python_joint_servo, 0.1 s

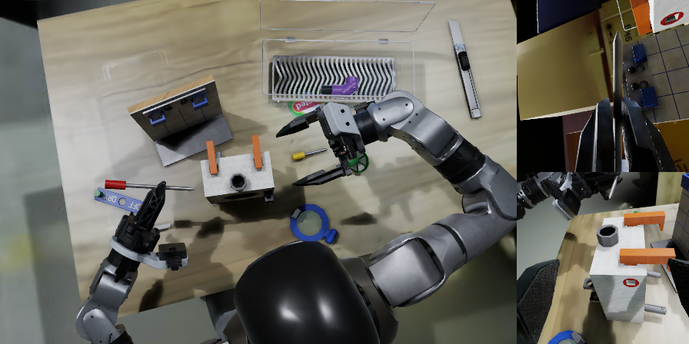R joints -6 -69 -7 -24 65 26 60, 210 -94 177, 13 96 -24, 97 -18 -17, 77. L joints -3 39 17 -13 67 -56 17, 258 101 168, 56 -81 18, 38 6 -92, 6. Camera 100 19 931, 15 -8 -99, -46 -89 0
right.servo_j([-0.108, -1.204, -0.119, -0.418, 1.129, 0.455, 1.055])
right.gripper.move(0.077)
left.servo_j([-0.059, 0.679, 0.290, -0.224, 1.177, -0.985, 0.304])
left.gripper.move(0.006)

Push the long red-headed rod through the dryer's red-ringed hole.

right.servo_j([-0.037, -1.166, -0.129, -0.457, 1.058, 0.397, 1.016])
right.gripper.move(0.078)
left.servo_j([-0.059, 0.616, 0.262, -0.179, 1.194, -0.954, 0.312])
left.gripper.move(0.000)
